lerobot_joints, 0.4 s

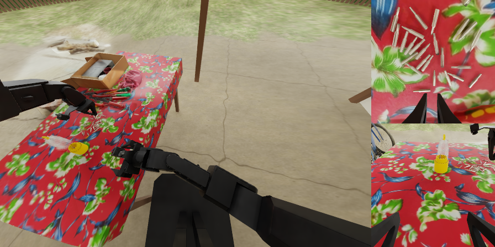R joints -9 -7 62 -88 -7 21 25, 309 294 92, 10 96 -27, 99 -11 0, 83. L joints 70 -57 -105 44 -94 31 55, 560 546 48, 0 0 -100, 36 93 0, 11. Torso joints 71. Base. Camera 217 26 521, 51 1 -86, 1 -100 0
{"right_j1.pos": -8.8, "right_j2.pos": -7.3, "right_j3.pos": 62.1, "right_j4.pos": -87.8, "right_j5.pos": -7.3, "right_j6.pos": 20.8, "right_j7.pos": 24.5, "right_grip.pos": 83, "left_j1.pos": 70.2, "left_j2.pos": -56.9, "left_j3.pos": -105.1, "left_j4.pos": 44.2, "left_j5.pos": -93.9, "left_j6.pos": 31.5, "left_j7.pos": 54.6, "left_grip.pos": 11, "t1.pos": 71.0, "forward.pos": 0.0, "left.pos": 0.0, "turn_left.pos": 0.0}

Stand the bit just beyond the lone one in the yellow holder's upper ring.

{"right_j1.pos": -8.8, "right_j2.pos": -7.3, "right_j3.pos": 62.1, "right_j4.pos": -87.8, "right_j5.pos": -7.3, "right_j6.pos": 20.8, "right_j7.pos": 24.5, "right_grip.pos": 82, "left_j1.pos": 69.0, "left_j2.pos": -56.9, "left_j3.pos": -105.1, "left_j4.pos": 43.5, "left_j5.pos": -93.9, "left_j6.pos": 31.9, "left_j7.pos": 53.3, "left_grip.pos": 13, "t1.pos": 71.0, "forward.pos": 0.0, "left.pos": 0.0, "turn_left.pos": 0.0}
